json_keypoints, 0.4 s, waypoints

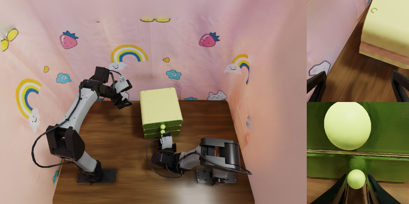R 194 -43 48, 91 17 -38, 19 -98 2, 28. L 364 157 217, 29 -56 -78, -88 -47 1, 98. Camera -133 -6 967, 52 2 -85, 0 -100 -2
{"right": {"points": [84.6, -63.1, 93.8, 189.2, -19.4, 47.6, 198.2, -66.9, 48.4]}, "left": {"points": [329.6, 224.3, 309.7, 312.0, 129.4, 217.2, 416.1, 184.3, 216.0]}}

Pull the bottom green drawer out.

{"right": {"points": [61.2, -60.9, 99.2, 167.6, -23.7, 54.4, 173.9, -58.9, 54.3]}, "left": {"points": [329.6, 224.2, 309.7, 311.7, 129.2, 217.3, 416.3, 184.3, 216.0]}}
